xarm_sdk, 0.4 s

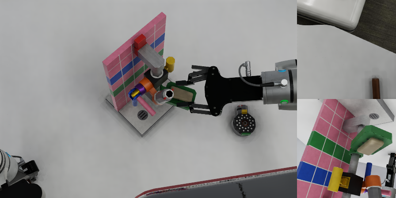R 329 -49 222, 19 93 -30, -96 12 -26, 32. L 257 310 15, 0 1 -100, -38 92 1, 22. Camera 100 55 831, 35 -6 -93, -16 -99 0
right.set_servo_cartesian([329.0, -49.3, 221.8, -139.0, 66.6, -58.3])
right.set_gripper_position(443)
left.set_servo_cartesian([257.1, 310.4, 15.1, 179.7, 0.1, -157.5])
left.set_gripper_position(301)

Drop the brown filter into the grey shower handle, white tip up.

right.set_servo_cartesian([329.1, -49.2, 221.8, -139.0, 66.6, -58.4])
right.set_gripper_position(456)
left.set_servo_cartesian([257.3, 310.7, 13.1, 179.7, 0.1, -157.6])
left.set_gripper_position(303)
